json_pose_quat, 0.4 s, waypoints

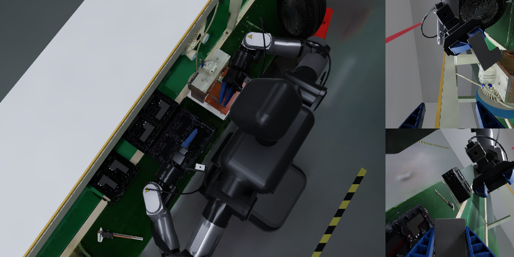R 191 -92 338, -20 97 -16, 52 24 82, 31. L 213 90 392, 2 -100 0, 0 0 -100, 49. Camera 139 212 1341, 9 -14 -99, -82 -57 0
{"right": {"position": [0.191, -0.092, 0.338], "rotation": [0.249, -0.147, -0.748, -0.597], "gripper": 0.031}, "left": {"position": [0.213, 0.090, 0.392], "rotation": [0.007, -0.008, 0.707, -0.708], "gripper": 0.049}}

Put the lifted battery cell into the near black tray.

{"right": {"position": [0.184, -0.012, 0.378], "rotation": [0.161, 0.059, -0.718, -0.675], "gripper": 0.020}, "left": {"rotation": [0.008, -0.008, 0.707, -0.707], "gripper": 0.050}}
